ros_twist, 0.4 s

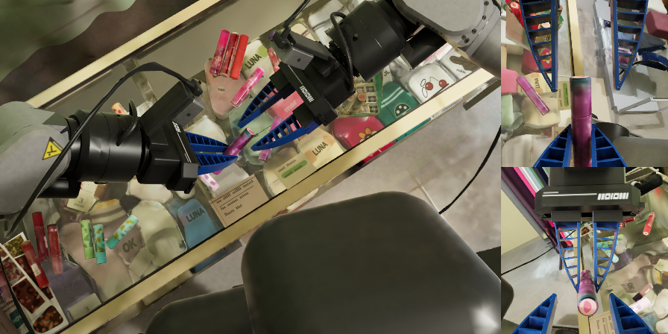R 293 -9 203, -36 88 -31, 88 21 -44, 45. L 275 39 180, -11 -80 -59, -87 -20 44, 15. Camera 106 40 950, 18 -4 -98, -23 -97 0

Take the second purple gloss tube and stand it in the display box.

right_twist: {linear: {x: -0.008, y: 0.012, z: -0.009}, angular: {x: 0.00, y: 0.00, z: 0.00}}
right_gripper: {position: 0.045}
left_twist: {linear: {x: -0.002, y: -0.001, z: 0.000}, angular: {x: -0.01, y: -0.01, z: 0.01}}
left_gripper: {position: 0.000}
